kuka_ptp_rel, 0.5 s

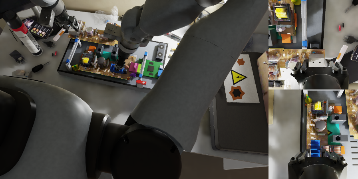R joints -131 -70 60 109 84 -20 -13, 381 -62 101, 2 28 -96, 100 -6 0, 28. L joints 132 65 -57 -96 17 -15 29, 536 179 107, 25 -1 -97, 3 100 0, 46. Camera -36 -206 865, 39 7 -92, 17 -99 0

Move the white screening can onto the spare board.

R: PTP_REL {A1 0.05, A2 0.06, A3 -0.01, A4 0.00, A5 -0.03, A6 0.08, A7 -0.09}
R: GRIP(38.9)
L: GRIP(0.6)
